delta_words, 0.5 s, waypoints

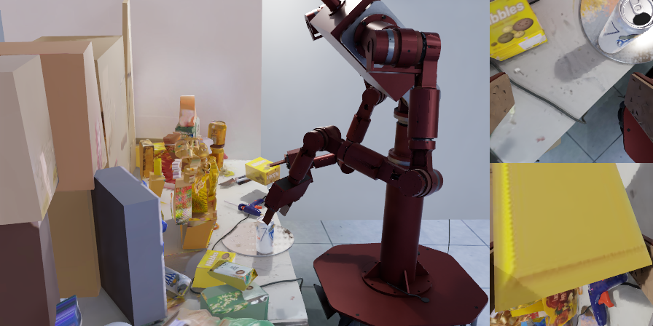R 121 833 2163, -97 26 -2, 26 97 2, 65. L 91 733 1554, -33 90 27, 64 1 77, 74. Camera 934, 0 34 94, 100 0 0

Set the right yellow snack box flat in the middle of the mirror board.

R left 18 up 4 near 183 tipaway 2 ccw 25 tipright 5 close 6 L right 0 tipaway 0 close 1
